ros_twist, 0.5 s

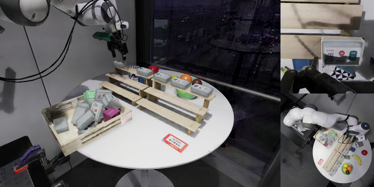R 749 278 174, 16 2 -99, -7 100 0, 83. Camera 200 -490 453, 60 64 -49, 73 -69 -1

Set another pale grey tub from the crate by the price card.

twist: {linear: {x: -0.157, y: -0.058, z: -0.003}, angular: {x: -0.02, y: -0.18, z: 0.11}}
gripper: {position: 0.084}
